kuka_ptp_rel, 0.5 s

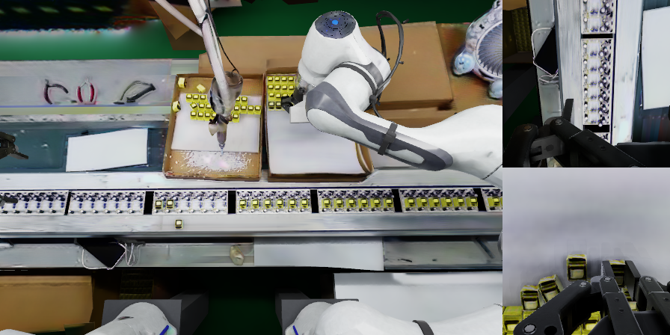R joints -67 74 81 -116 -80 105 44, 577 -193 28, 1 1 -100, -3 100 1, 17. L joints -23 -39 51 -148 33 118 94, 338 433 201, 0 0 -100, 100 0 0, 88. Camera 191 -54 762, 29 1 -96, 0 -100 -1

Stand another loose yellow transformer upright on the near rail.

R: PTP_REL {A1 -1.25, A2 -1.75, A3 3.39, A4 -1.28, A5 2.65, A6 -1.97, A7 0.47}
R: GRIP(0.0)
L: GRIP(88.4)
